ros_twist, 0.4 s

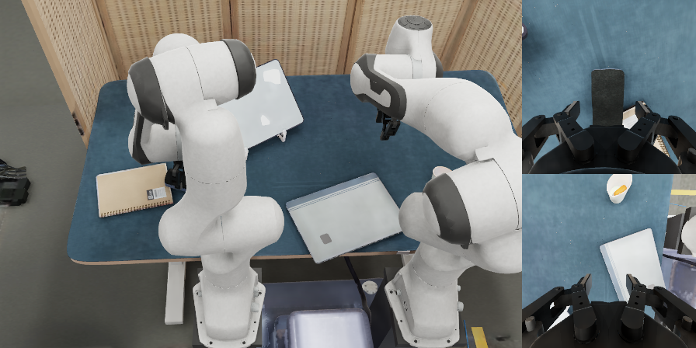R 342 -151 269, 1 0 -100, -100 -4 -1, 53. L 348 393 51, -2 8 -100, -97 26 4, 85. Camera -523 176 1251, 59 -1 -81, -1 -100 0

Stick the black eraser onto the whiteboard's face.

right_twist: {linear: {x: 0.000, y: 0.000, z: 0.002}, angular: {x: 0.00, y: 0.01, z: 0.00}}
right_gripper: {position: 0.052}
left_twist: {linear: {x: 0.001, y: 0.002, z: -0.008}, angular: {x: 0.00, y: -0.02, z: 0.00}}
left_gripper: {position: 0.080}
